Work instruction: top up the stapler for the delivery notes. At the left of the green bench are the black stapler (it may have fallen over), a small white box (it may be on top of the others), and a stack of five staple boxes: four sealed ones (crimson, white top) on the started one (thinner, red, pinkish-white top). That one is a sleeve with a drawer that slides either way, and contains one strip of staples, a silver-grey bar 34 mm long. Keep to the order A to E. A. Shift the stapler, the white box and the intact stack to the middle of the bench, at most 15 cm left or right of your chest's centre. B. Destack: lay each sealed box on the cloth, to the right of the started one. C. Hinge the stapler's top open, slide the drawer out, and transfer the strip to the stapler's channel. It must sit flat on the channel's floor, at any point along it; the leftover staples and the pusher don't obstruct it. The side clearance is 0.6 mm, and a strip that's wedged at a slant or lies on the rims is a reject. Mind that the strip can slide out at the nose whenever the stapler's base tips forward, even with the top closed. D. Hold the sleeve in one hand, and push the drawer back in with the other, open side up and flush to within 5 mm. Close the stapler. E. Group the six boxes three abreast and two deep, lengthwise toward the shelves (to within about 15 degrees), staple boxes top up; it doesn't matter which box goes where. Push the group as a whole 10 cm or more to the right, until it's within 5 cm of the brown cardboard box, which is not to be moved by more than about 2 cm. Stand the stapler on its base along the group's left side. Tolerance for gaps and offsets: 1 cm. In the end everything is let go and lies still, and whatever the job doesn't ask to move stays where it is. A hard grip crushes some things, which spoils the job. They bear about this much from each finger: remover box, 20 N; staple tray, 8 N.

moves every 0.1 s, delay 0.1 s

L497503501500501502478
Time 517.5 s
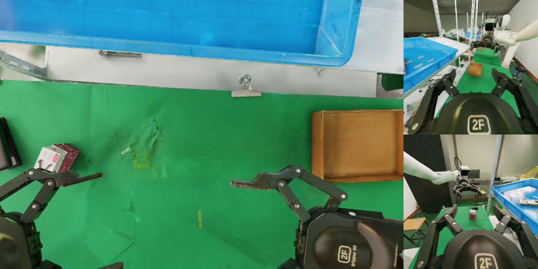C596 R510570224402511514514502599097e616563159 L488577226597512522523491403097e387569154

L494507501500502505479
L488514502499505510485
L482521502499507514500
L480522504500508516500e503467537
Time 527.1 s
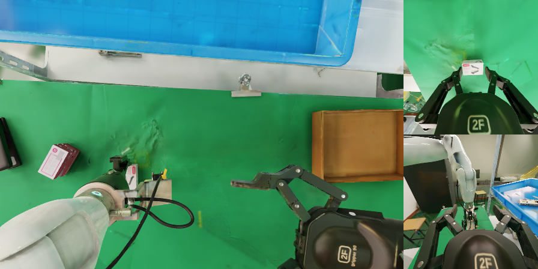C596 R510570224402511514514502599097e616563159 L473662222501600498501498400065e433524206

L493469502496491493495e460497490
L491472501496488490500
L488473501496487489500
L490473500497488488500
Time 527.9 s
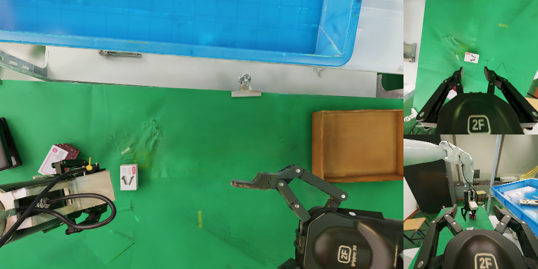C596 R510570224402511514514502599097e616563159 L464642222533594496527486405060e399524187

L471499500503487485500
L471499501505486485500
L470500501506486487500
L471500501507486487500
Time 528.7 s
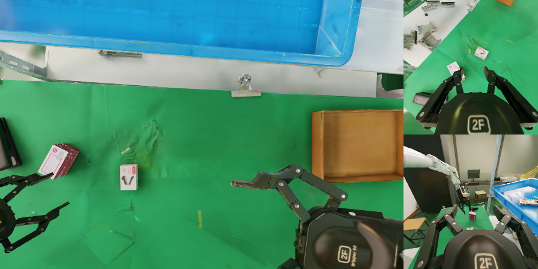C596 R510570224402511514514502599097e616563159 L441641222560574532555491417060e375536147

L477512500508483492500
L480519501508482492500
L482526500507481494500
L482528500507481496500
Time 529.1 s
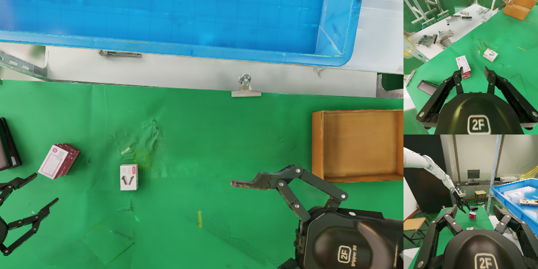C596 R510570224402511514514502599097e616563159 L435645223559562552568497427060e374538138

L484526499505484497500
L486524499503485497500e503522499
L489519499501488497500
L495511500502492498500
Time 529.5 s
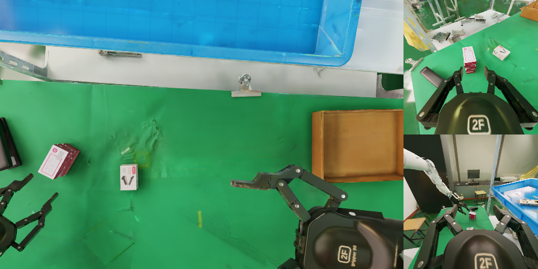C596 R510570224402511514514502599097e616563159 L431653222550557565579499439060e375544138

L496508501502494499500
L497507501501494499500
L499505501501496499500
L500504500501496498500
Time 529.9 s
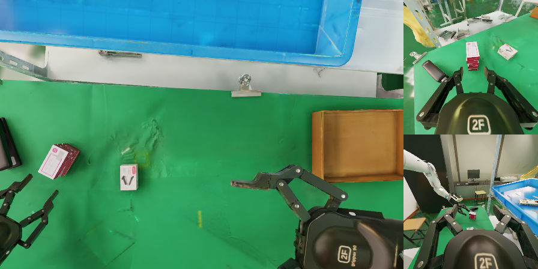C596 R510570224402511514514502599097e616563159 L430657222545555570584499446060e376550137

L497505501502496499500
L497506501502496499500
L499503501
hold
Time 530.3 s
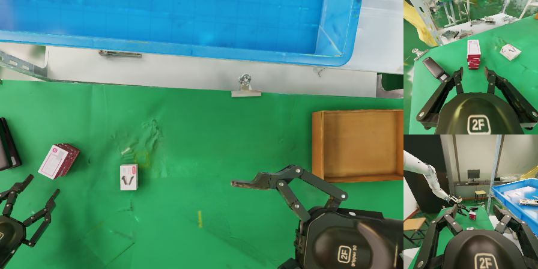C596 R510570224402511514514502599097e616563159 L429659222543553573587500450060e377553137

L499499501
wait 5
L501502504
L504504507499501501500
L508508513
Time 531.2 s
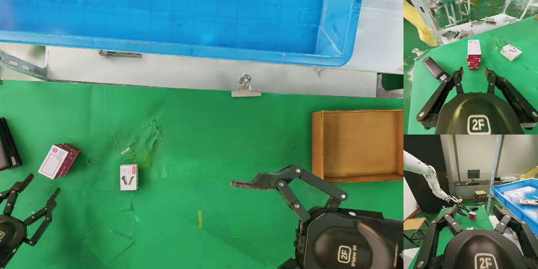C596 R510570224402511514514502599097e616563159 L429660224542554573587500450060e378555137

L512510518
L514512519
L513512520
L510511517
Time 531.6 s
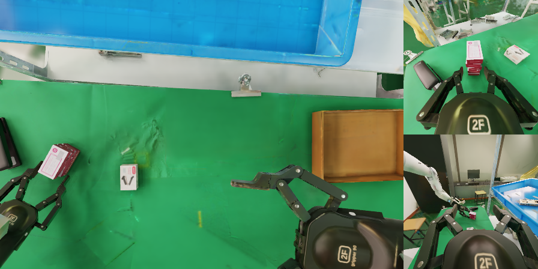C596 R510570224402511514514502599097e616563159 L434664231542554573586500450060e379559140

L509509514
L506506509
L504503506
L501501503500500500491
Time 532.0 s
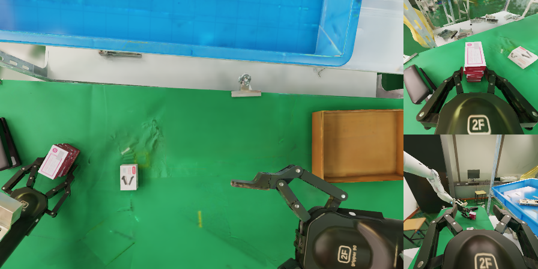C596 R510570224402511514514502599097e616563159 L436667235543554573586500450060e381562142

L500500501500500500491
L500500500500500500482
L500500500500500500482
L500500500500500500482
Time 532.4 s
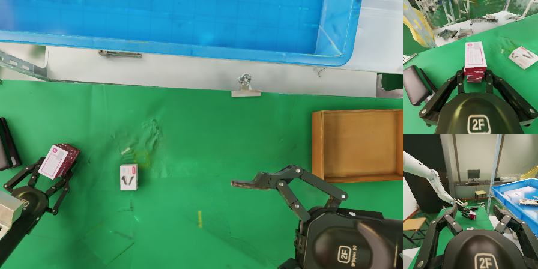C596 R510570224402511514514502599097e616563159 L436667235543554573586500450041e381562143

L500500500500500500483
L500500500500500500488
L500500500500500500491
L500500500500500500491
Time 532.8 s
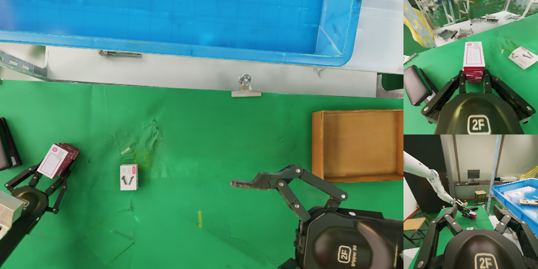C596 R510570224402511514514502599097e616563159 L436667235543554573586500450036e381562143

L500498500
L501497501
L506495504500502500490
L511493507500504500490
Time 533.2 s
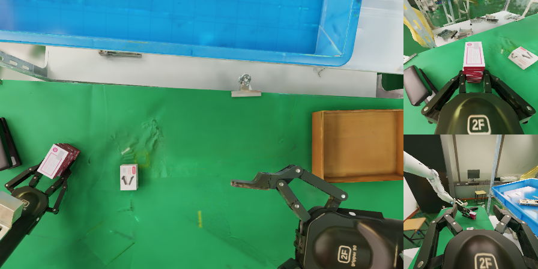C596 R510570224402511514514502599097e616563159 L437666236543554573586500449036e381562143

L519494509501507500490
L525497511501509500490
L528499513500510500490
L529499514500510500490
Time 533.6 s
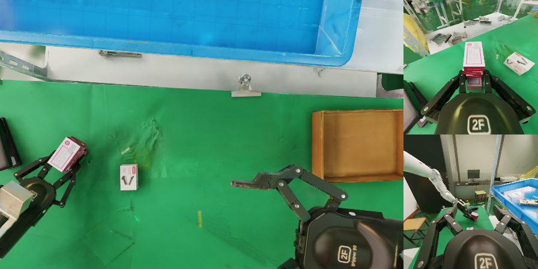C596 R510570224402511514514502599097e616563159 L446665240551554567580499440036e382562149

L529499515501510501490
L530499514501511501490
L530499512501511500490
L530498511501510500490
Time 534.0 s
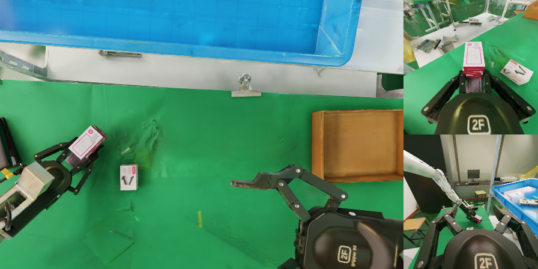C596 R510570224402511514514502599097e616563159 L457665246560554559571500429036e386563160

L532498507501510500490
L533498504501511500490
L534499501500511500490
L534498499500510500490
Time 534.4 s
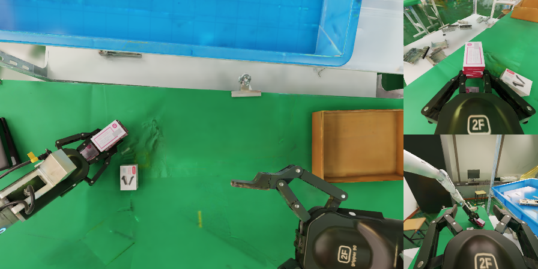C596 R510570224402511514514502599097e616563159 L468665249567554552561500421036e391564168

L534498498501510500490e515505515
L533499498501510500490e517507516
L533498498501511499490
L533498497500511499490
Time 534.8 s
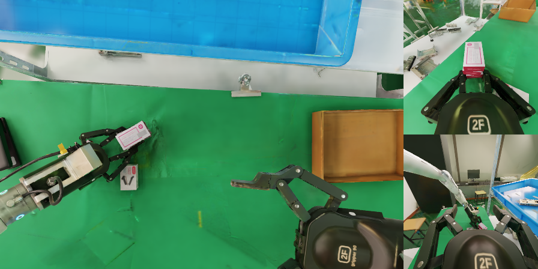C596 R510570224402511514514502599097e616563159 L481665248573554542550500413036e397565176

L531498492500510500490
L530498488500510500490
L526499482500510500490
L525499479500510500490
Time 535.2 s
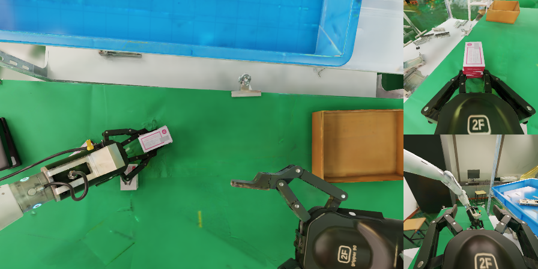C596 R510570224402511514514502599097e616563159 L494665244579554530536500407036e405566183

L524499477500510500490
L525499478500511499490
L523499478500510499490
L522499479500509500490e509503504
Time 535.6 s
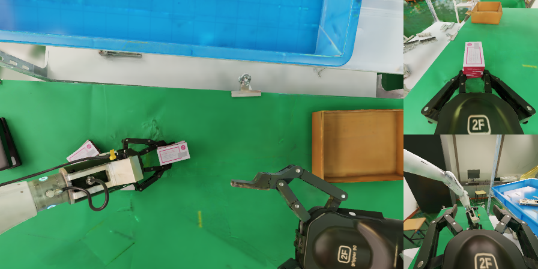C596 R510570224402511514514502599097e616563159 L502665237582553520524500403036e409567186

L515499485500506500490
L512499490501505500490
L511501488500505500490
L512501488500505500490
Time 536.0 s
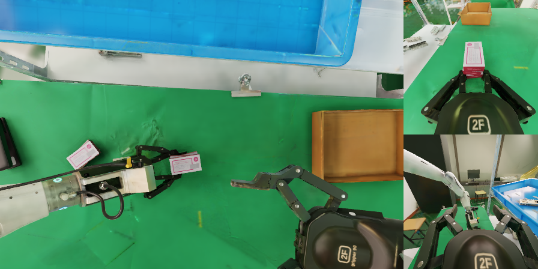C596 R510570224402511514514502599097e616563159 L509665231584554512514500401036e412568188

L509500491500504500490
L505500494
L504500496500502499490
L505502495
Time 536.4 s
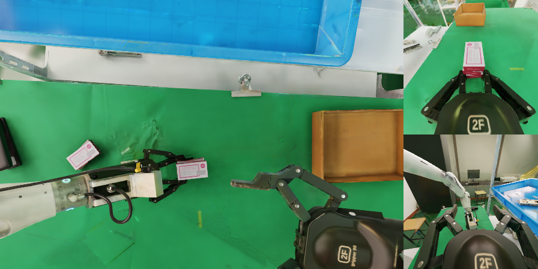C596 R510570224402511514514502599097e616563159 L511665229584553509510501401036e415569189

L507503493499502500490
L506502494499503500490
L504502496
L502503497
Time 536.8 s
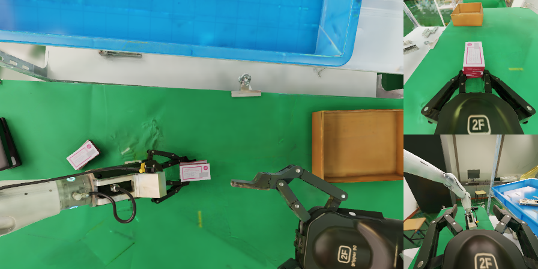C596 R510570224402511514514502599097e616563159 L513666227584553507508500400036e417570189

L501502496
L501501498
L501500498
hold
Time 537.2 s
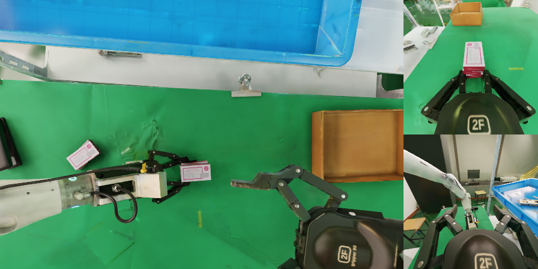C596 R510570224402511514514502599097e616563159 L513667227584553506507500400036e418571189

L501500498
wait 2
R503508500500499498461
R506515501500499496461
R508525502500498494472
R511532502499497492491
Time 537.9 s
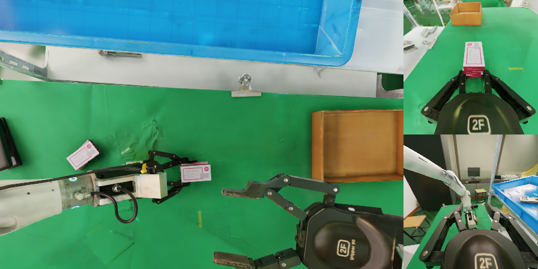C596 R512576224402516512513501599060e615562161 L513667227584553506507500400036e418571189

R511534501499497491500e500489514
R511533501500497491500e500488514
R513533502499497492500
R513534502499497492500
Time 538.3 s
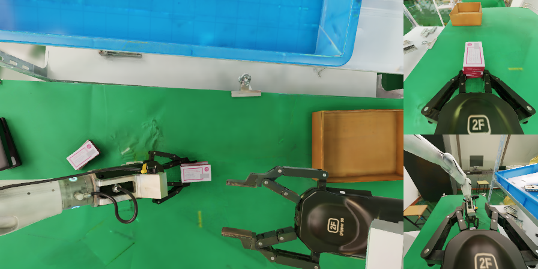C596 R517590226405529508509500600059e615559166 L513667226584553506507500400036e418571189

R507522501499498494500
R507522501499498494500e499489511
R511529502500497493500e497488515
R514534503499497491500
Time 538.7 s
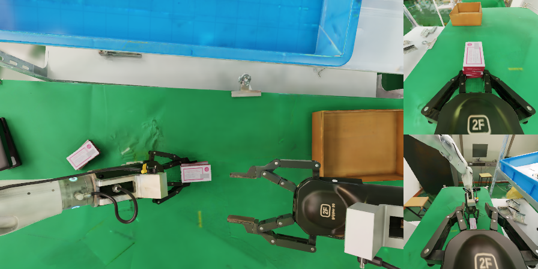C596 R521600226407537505505500600059e613557171 L513667226584553506507500400036e418571189

R507522501499498494500
R507522501500498494500
R511530502500497492500
R512535501499497491500
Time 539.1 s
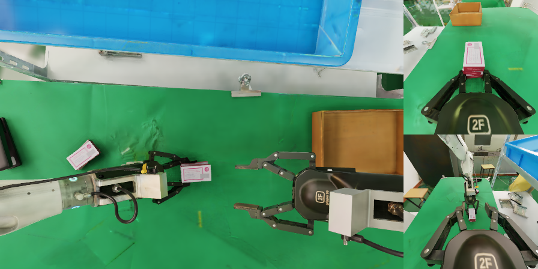C596 R525611227411546502502500600059e610555176 L513667226584553506507500400036e418571189

R507522501499498495500
R507523501499498494500e493492513
R508530501499497492500e492491515
R509534503500497491500
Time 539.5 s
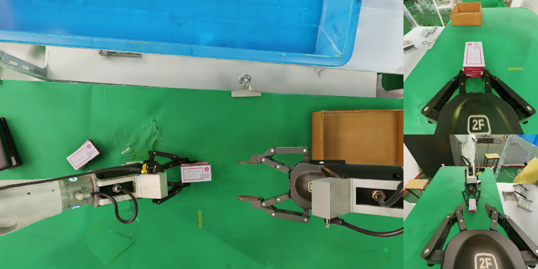C596 R530625228418557498498501600059e606553182 L513667226584553506507500400036e418571189

R504520502500498495500
R501521501500498494500
R499531500500497491500
R498532500501497491500
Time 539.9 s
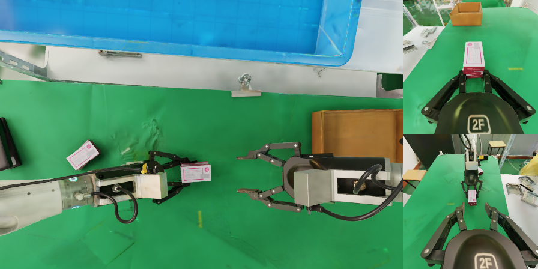C596 R531636229424565496495500600059e603553185 L513667226584553506507500400036e418571189

R497528499501497492500
R497523499500497493500e496498505
R497519499500498495500e495498506
R497514501501499496500
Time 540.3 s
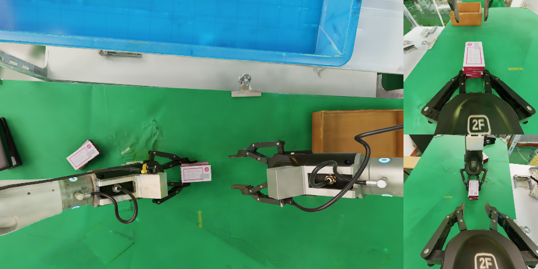C596 R530645228430572494491500600059e602554186 L513667226584553506507500400036e418571189

R498512500500499497500
R500511499500499497500
R499509499
R498508499500499498500
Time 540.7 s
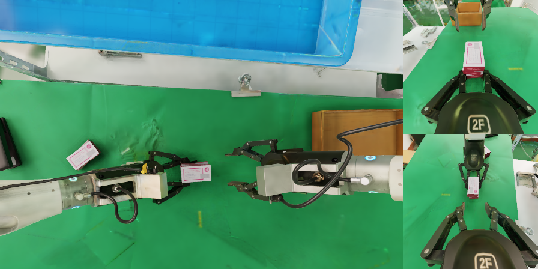C596 R529649229434574494490500600059e601554187 L513667226584553506507500400036e418571189

R499509498500499497500
R498508499
R500506500500499498500
R501504499e497497504
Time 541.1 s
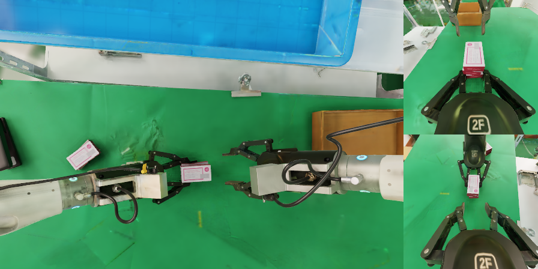C596 R529653228436577493489500599059e600554187 L513667226584553506507500400036e418571189

hold
hold
hold
hold
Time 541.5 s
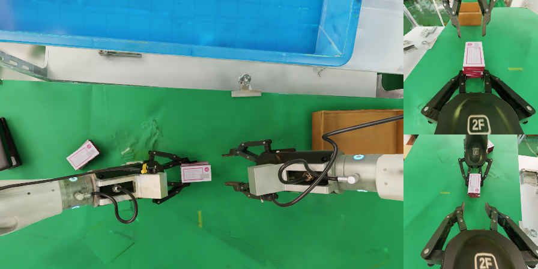C596 R528653228436577492489501599059e600554188 L513667226584553506507500400036e418571189

R497502501
R494503500
R486507497500502500500
R483511495
R490508496
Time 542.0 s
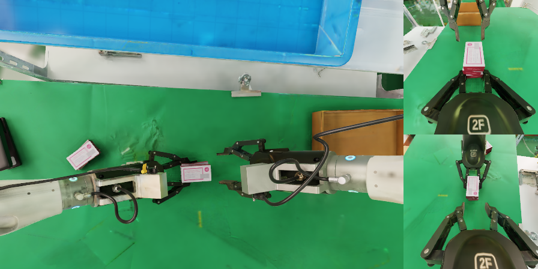C596 R525654228436577494491500600059e600555187 L513667226584553506507500400036e418571189

R492507497
R489507497
R489508496499500500500
R493505497
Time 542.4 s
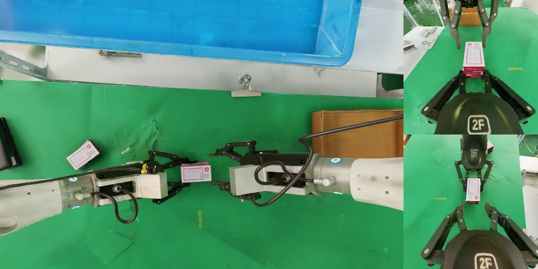C596 R520657228436577495491500600059e600556187 L513667226584553506507500400036e418571189

R494505497
R494505497
R493505497
R494504497
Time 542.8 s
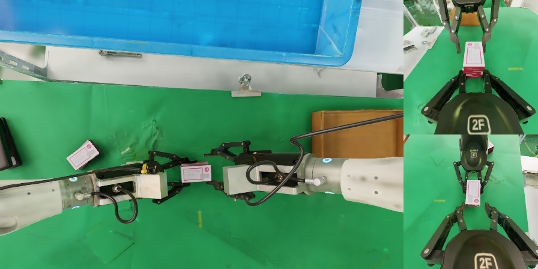C596 R518658228436577495491500600059e599557187 L513667226584553506507500400036e418571189

R495504497
R496504497
R497503497500500500463
R499502497500500500463
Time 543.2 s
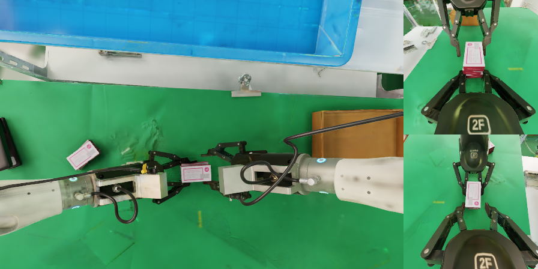C596 R516659227436577495491500600047e598558187 L513667226584553506507500400036e418571189

R501501498499500500475
R501501499499501500487
R500501499500500500487
R500501499500500500488
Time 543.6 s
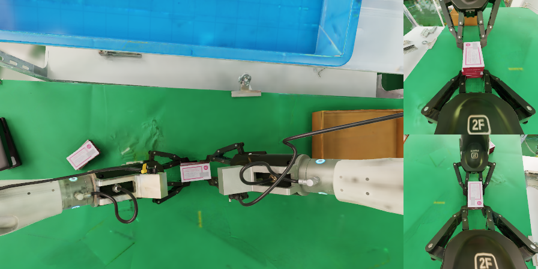C596 R516659227436577495491500600035e598558187 L513667226584553506507500400036e418571189

hold
hold
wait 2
L500499500500500500520
L500499500500500500520
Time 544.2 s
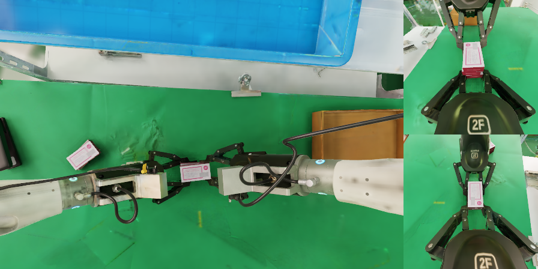C596 R516659227436577495492500600035e598558187 L513667226584553506507500400037e418571189

L500499501500500500515
L499499503
L499501502
hold
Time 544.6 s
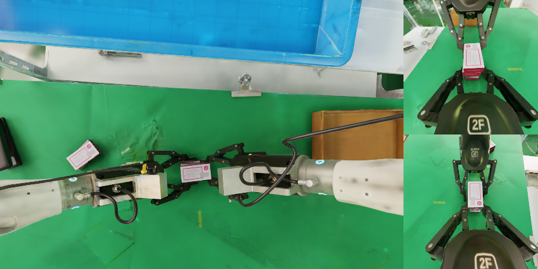C596 R517660227436577494492500600035e598558187 L514667226584553506507500400054e418571189

hold
L496499499
L492496499
L481489499
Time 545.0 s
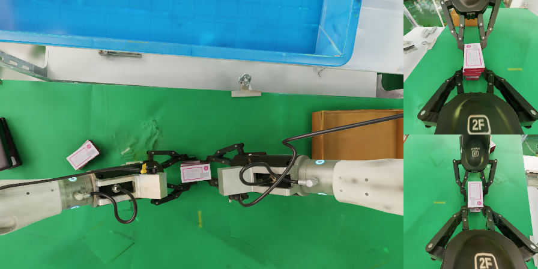C596 R517660227436577494492500600035e598558187 L513666226585553506507499400054e417570189

L474484499
R500498501 L468482501501498501500
R500497501 L468482501500496502500
R500497501 L470487502500496503500
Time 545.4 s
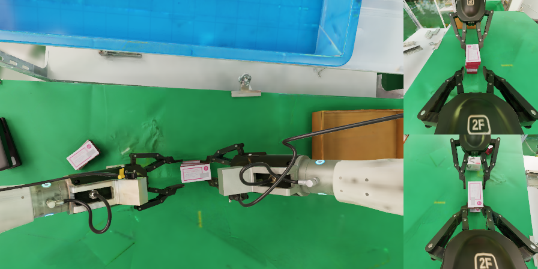C596 R516659227436577494492500600035e598558187 L502658225584554508509499400054e406562187

R502496500 L469491503500494504500
R505495501 L465493503499491505500
R506495501 L461495505499490506500
R508495502 L461498506499490506500
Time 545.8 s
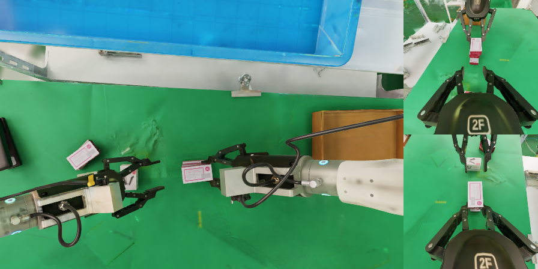C596 R518658227436577494492500600035e599557187 L489654226579559516520499402054e395552181

R510494501 L461500505499491505500
R511494502 L460501504498491505500e479488477
R506496502 L475501503499494503500e487494484
R507497502 L476501504500494504500
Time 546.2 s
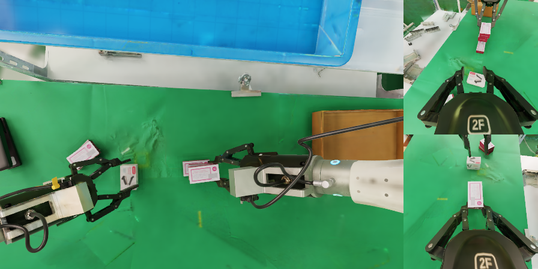C596 R521656227436577494491500600035e601556186 L477654227574563522530498405054e387546174

R510496501 L469501503498492504500
R513495502 L460502504499491505500
R507496502 L476501502499494504500
R506497502 L476501502499494504500
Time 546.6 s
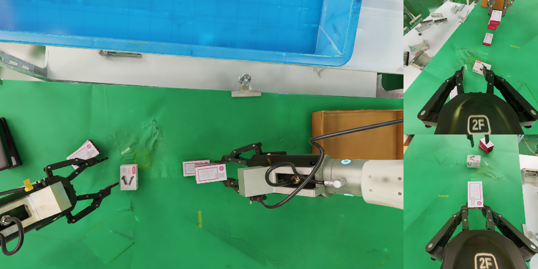C596 R525655227436577494491500600035e601555186 L465654228568568529540499408054e383542168

R507496501 L469501504499492504500
R509496502 L460503504499490505500
R506497502 L476502502499494503500
R503498502 L480504502499495503500
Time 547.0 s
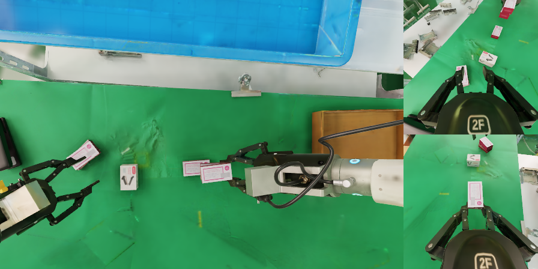C596 R528654227436577494492500600035e602554186 L453655229560572535550499414054e380537163

R502498501 L479506501498495503500
R502499501 L478507501498495503500
R502499501 L481505502499496502500
R501499501 L484504502500496502500e497501492
